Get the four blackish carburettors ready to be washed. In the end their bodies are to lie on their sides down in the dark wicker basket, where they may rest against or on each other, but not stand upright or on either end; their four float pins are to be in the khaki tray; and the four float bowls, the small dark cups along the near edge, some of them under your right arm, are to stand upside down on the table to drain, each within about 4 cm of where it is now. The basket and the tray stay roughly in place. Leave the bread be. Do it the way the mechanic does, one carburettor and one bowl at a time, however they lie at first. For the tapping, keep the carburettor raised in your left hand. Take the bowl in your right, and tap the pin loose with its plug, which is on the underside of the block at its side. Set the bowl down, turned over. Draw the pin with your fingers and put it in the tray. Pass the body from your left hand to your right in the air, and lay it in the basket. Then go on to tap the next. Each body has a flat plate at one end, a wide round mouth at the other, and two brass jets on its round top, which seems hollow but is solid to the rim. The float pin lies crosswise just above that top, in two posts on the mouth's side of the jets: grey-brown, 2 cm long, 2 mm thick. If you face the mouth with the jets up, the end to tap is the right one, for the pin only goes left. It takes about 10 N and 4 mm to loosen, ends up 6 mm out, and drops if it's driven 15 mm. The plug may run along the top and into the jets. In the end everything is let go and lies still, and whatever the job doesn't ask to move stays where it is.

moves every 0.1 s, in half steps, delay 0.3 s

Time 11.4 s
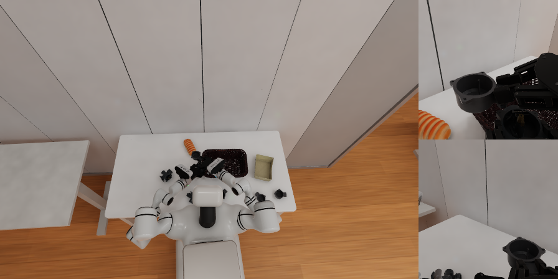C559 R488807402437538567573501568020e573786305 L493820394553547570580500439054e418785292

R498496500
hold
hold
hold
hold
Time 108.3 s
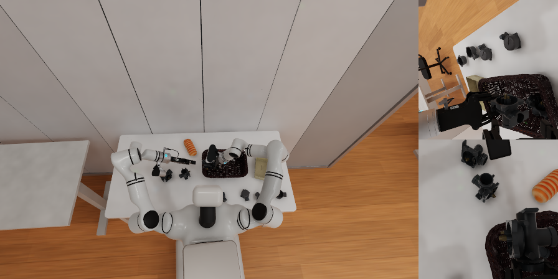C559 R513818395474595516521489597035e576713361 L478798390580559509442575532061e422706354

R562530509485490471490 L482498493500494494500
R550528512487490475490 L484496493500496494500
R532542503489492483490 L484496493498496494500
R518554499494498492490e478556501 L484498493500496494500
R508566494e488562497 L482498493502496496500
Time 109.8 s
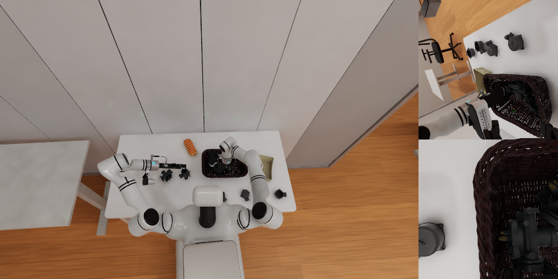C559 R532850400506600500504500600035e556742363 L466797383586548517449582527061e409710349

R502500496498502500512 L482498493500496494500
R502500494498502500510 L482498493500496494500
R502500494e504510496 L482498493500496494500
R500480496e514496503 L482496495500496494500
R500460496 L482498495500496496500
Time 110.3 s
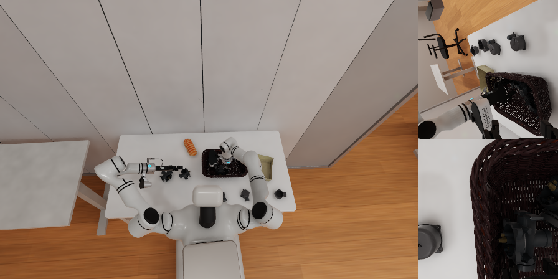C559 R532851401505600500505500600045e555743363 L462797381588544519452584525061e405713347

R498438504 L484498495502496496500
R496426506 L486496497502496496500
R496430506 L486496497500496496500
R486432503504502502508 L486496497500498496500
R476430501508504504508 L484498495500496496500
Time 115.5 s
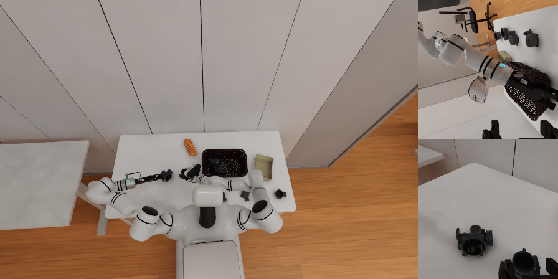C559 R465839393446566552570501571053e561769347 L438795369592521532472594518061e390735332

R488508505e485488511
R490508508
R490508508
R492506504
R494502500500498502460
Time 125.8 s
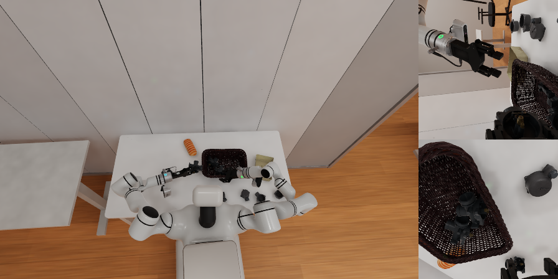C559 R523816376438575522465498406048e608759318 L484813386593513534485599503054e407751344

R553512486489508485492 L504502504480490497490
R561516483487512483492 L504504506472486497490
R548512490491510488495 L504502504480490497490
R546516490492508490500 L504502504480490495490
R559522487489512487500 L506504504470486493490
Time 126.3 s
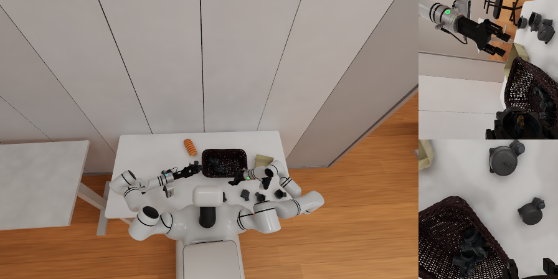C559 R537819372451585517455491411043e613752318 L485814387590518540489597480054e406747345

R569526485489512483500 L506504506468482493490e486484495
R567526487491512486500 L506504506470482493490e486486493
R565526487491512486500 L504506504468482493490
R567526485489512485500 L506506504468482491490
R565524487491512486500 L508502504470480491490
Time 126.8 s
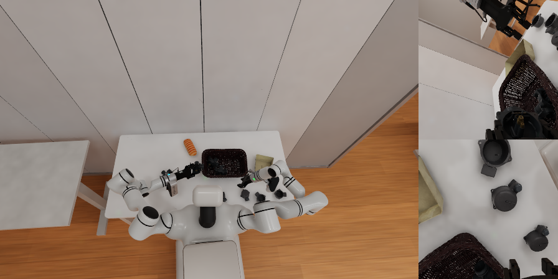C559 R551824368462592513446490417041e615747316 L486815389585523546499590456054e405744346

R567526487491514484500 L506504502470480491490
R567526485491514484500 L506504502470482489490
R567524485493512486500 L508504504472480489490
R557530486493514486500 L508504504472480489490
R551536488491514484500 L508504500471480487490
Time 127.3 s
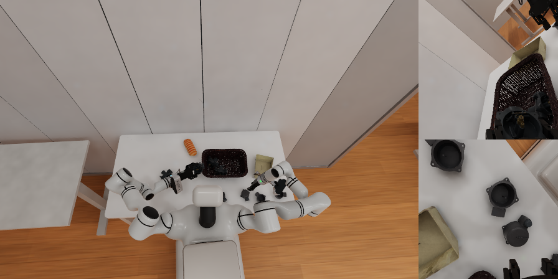C559 R567831364476597508435490424041e616745314 L488816390579530554517573434054e404742345

R528544495493514482500 L506506502473480487490
R514546503495514482500 L508504502476482489490e492508492
R500534502494506490500 L508504498484488493490e492508492
R502528504496506492500 L506504496484488491490
R502526504496508492500 L504504498484486491490
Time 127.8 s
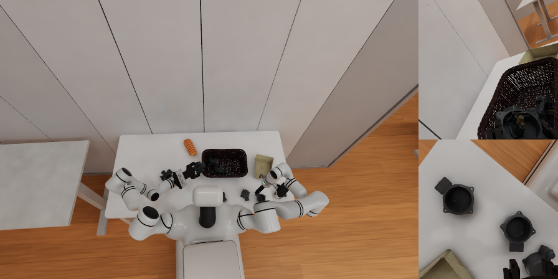C559 R579840361491600503424496435041e615747315 L489818392571536560539552424054e403742345

R500524502496506492500 L510502496484488491490
R500516504498502494500 L508500496490492494490
R500506504 L510502498486488489490
R502500504 L512504501479480485490
L512504501477478483490
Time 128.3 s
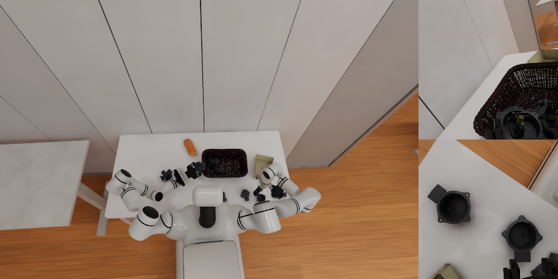C559 R579848361499600500421499439041e611753320 L490819393566540564552537423054e403744344

L514504499477478483490
L512504501477476483490
L514502499477476481490
L514502499483480485490
L512502497487484487490
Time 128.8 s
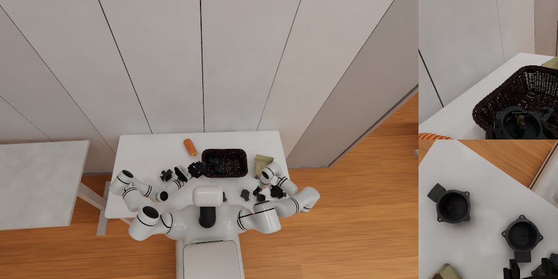C559 R579848361500600499421499439041e611753321 L491820394558544569570516431054e405747344

L512500497492494492490
L508498496
L504498496
L504498498
L504498498
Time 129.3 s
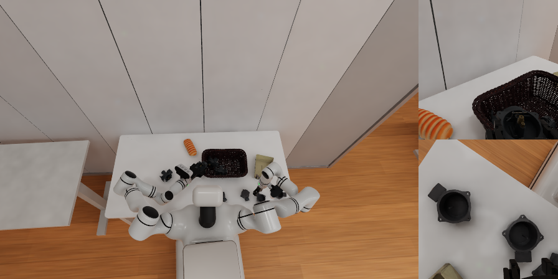C559 R579848362500600500421499439041e611753321 L492821395552547571580500441054e407750345

L504496498
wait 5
R500514500
R500528500
R496522498
R496520496
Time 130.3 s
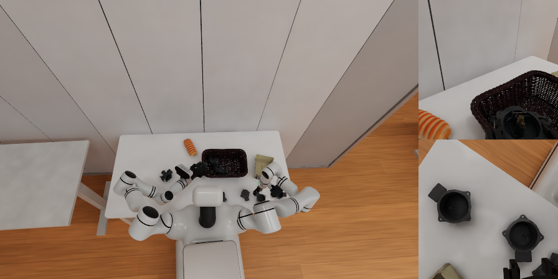C559 R580848362500600500421500439041e611753321 L493821394553547571580500440054e407750345

R496524498
R496524496
R496518496
R498516496
R498516496
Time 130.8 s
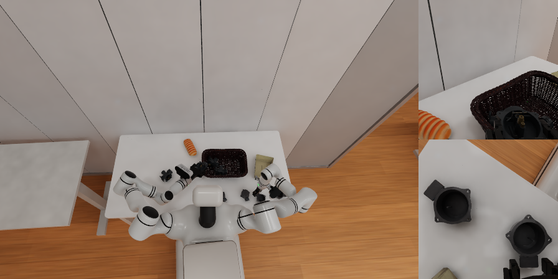C559 R579854362500600500421500439041e609756321 L493820394553547571580500440054e407750345

R498516496
R496516496
R498510496500500500460
R498506496500500500460
R496502496500500502474
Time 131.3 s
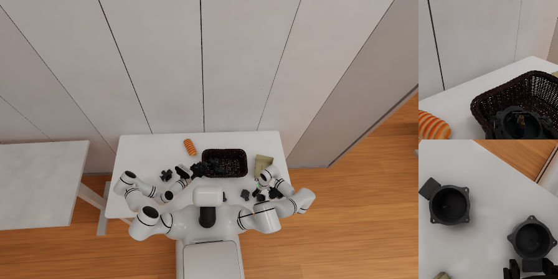C559 R580857362500600500421500439041e608758321 L493820394553547571580500440054e407750345

R496502496500500502481
R496502496500500502481
R496502496500500500481
R496502496
R496502496
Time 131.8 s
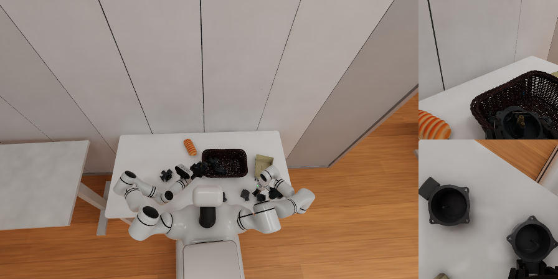C559 R580858362500600500421500439020e608758321 L493820394553547571580500440054e407750345

R496502496
R496502496
R498502496
R498502498
R496502498
R498502496
R498502496
R496502498
R498502498
R498502498
R498502496
R498496496500496502490
R500492494500494502490
R510490490500486500490
R517492489500476500490
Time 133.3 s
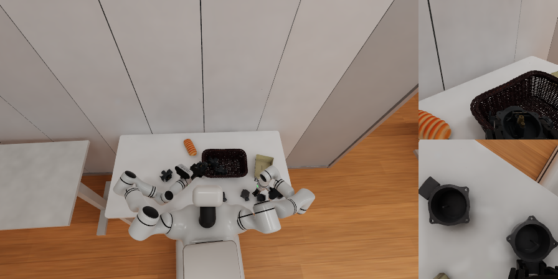C559 R579858362500600500421500438020e608758320 L493820394553547571580500440054e407750345

R517494487500476500490
R515494489500480500490
R508494494500446500490
R504496500502412500490
R500496508502404500490
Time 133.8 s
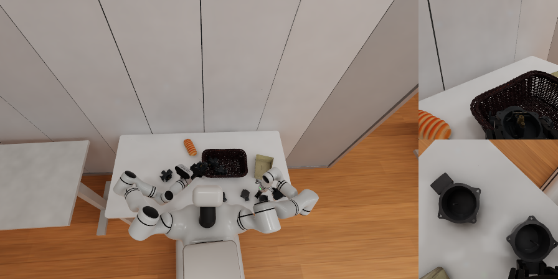C559 R582857359499600500433499426020e610755319 L493820394553547571580500440054e407750345

R500496506502404500490
R502496508502406500490
R502496506502406500490
R500496508502404500490
R502496508502404500490
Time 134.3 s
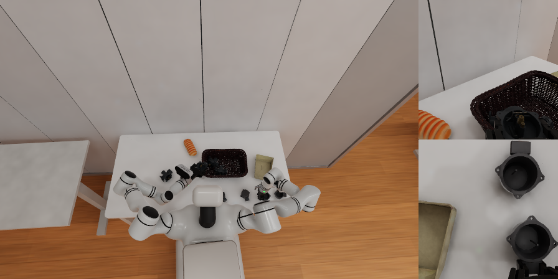C559 R582857357500600499510499400020e612749321 L493820394553547571580500440054e407750345

R500496508502406500490
R500496508502406500490
R500496506502404500490
R500496508502404500490
R504498500500438500490
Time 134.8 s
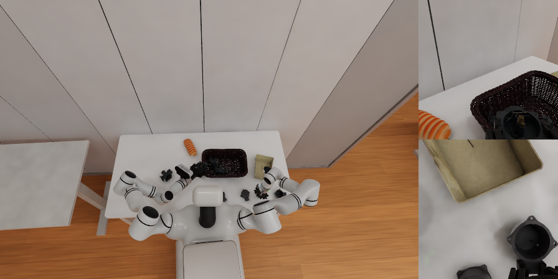C559 R583857357500600499586500449020e613744326 L493820394553547571580500440054e407750345

R510500496500472500490
R516502491500476500490
R516504491500478500490
R512502493500486500490
R506504498502494500490
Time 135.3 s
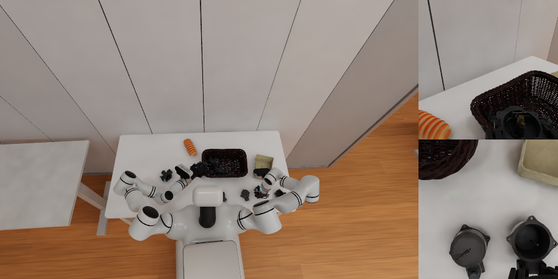C559 R584857357500600499600500508020e613740328 L493820394553547571580500440054e407750345

R504508498502496500490
R502506498500498500514
R502502502500500500514
R502500504500500500511
hold
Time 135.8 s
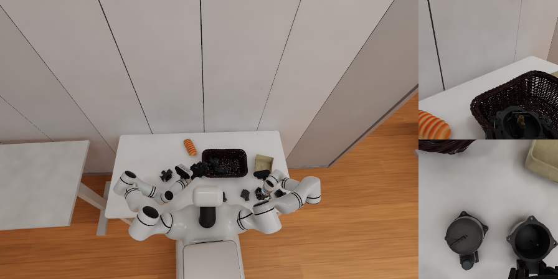C559 R586858355500600499598500518021e614740327 L493820394553547571580500440054e407750345

R500500504
R500500504
hold
R500498504512500503500
R500498504524500505500
R502498492530498505500
R502498492534498505500
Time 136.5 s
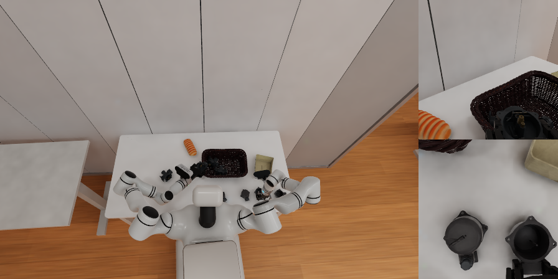C559 R586858356499600501598500518032e614740325 L493820394553547571580500440054e407750345

R500498490534500507500
R499500488532500507500
R497500488532500507500
R496500490534500507500
R500502490534502507500
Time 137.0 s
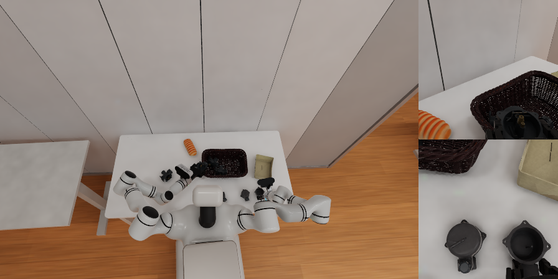C559 R586857357494595531598500519032e618742304 L493820394553547571580500440054e407750345

R503502488532502507500
R500500490532502507500
R500500492532502507500
R500502494534502509500
R500502496534504509500
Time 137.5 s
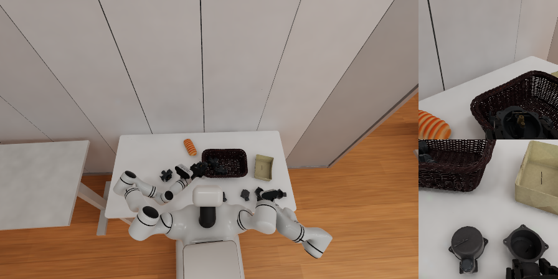C559 R586856358488580559598500520032e608751275 L493820394553547571580500440054e407750345

R500500496534504507500
R498498498534502507500
R498500498530502509500
R498498502530502509500
R498496504518500505468
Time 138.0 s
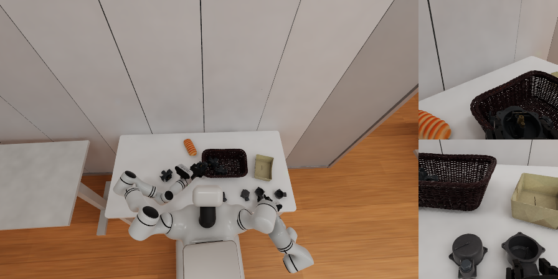C559 R586855357484556581598499520032e590763263 L493820394553547571580500440054e407750345

R496500502504500502468
R500498502500500500481
R500498502500500500481
R500498500500500500481
hold
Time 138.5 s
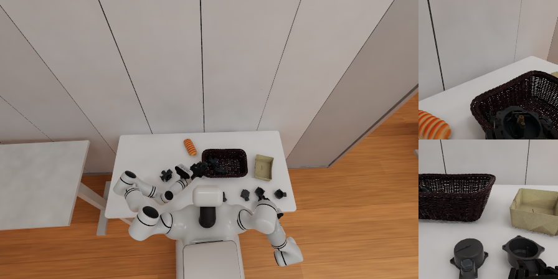C559 R586855357482543589598500520020e584772268 L493820394553547571580500440054e407750345

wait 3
R500470502500498500490
R500438504500494500490
R494418508502490498490
R488418507500490498490
R467436517500490500490
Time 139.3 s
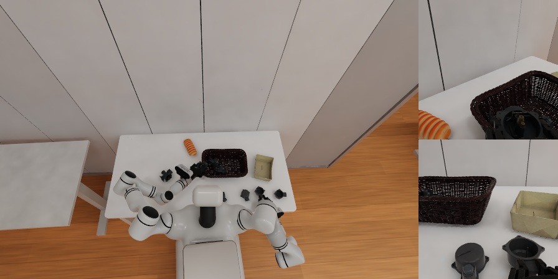C559 R585851358481542588598501521020e586769265 L493820394553547571580500440054e407750345

R455458522500490500490
R445470528502490500490
R445474530502492500490
R441476531500492500490
R441474531500490500490
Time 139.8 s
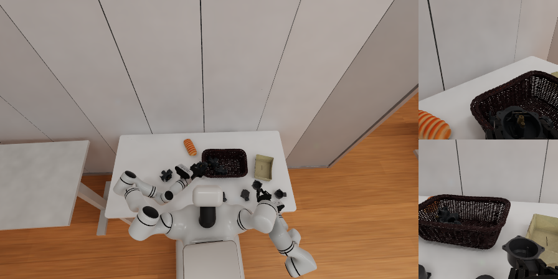C559 R578835362473542587596501529020e591758259 L493820394553547571580500440054e407750345

R438472533502490500490
R438474533502490500490
R438474533502490500490
R440474533502490500490
R438472533502492502490
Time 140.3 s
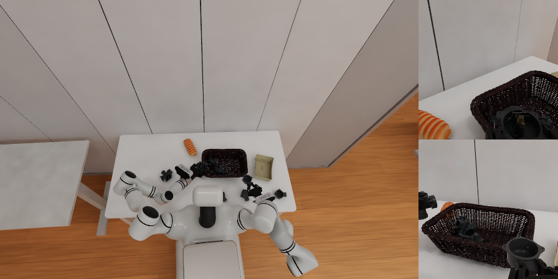C559 R563829370467542585593501536020e593758260 L493820394553547571580500440054e407750345

R438472535502492500490
R436472535504490500490
R436472535504490502490
R438472533502490502490
R436470535502490500490
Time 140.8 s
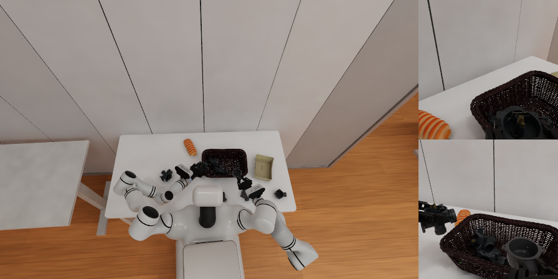C559 R547823378460541582590501543020e596761267 L493820394553547571580500440054e407750345

R436472535502490500490
R436472533504490502490
R436470533504490502490
R436470533502492502490
R434470533502490502490
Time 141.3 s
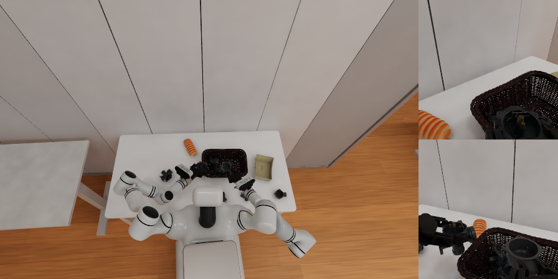C559 R532817386453540579586501550020e600766279 L493820394553547571580500440054e407750345

R434470533504490502490
R434470533504490500490e481526561
R434472533502490500490
R434470533502492504490
R436470533504492502490
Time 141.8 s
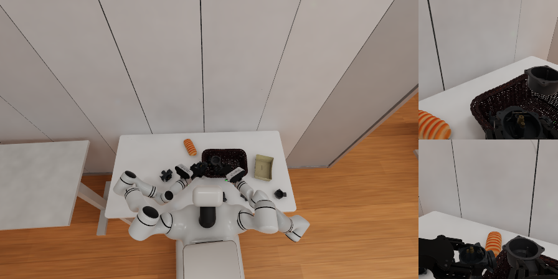C559 R516810394447539576582501557020e599772295 L493820394553547571580500440054e407750345

R439476531502492502490
R443478528502492502490
R463486518
R468496509502496500490
R466504502
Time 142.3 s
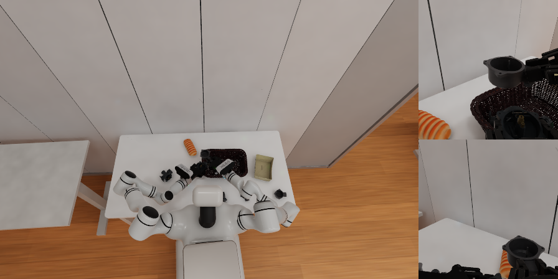C559 R501804402441537572578501563020e594776311 L493820394553547571580500440054e407750345

R466504499
R476502499
R482504499
R484506497
R486506495
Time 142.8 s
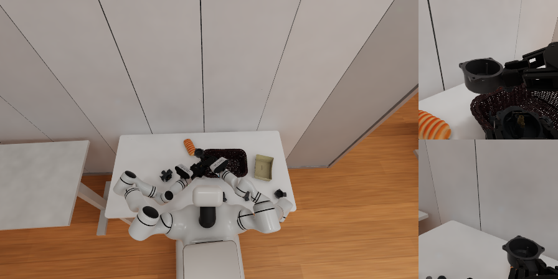C559 R493804403439536571576501565020e588779315 L493820394553547571580500440054e407750345

R488508495
R490510496
R488508495
R492504498
hold
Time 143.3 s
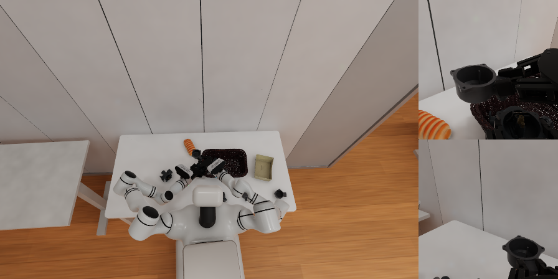C559 R489805402439536571576501565020e585781315 L493820394553547571580500440054e407750345

hold
hold
R502518496
R502532492502500498490
R502530492
R500518496
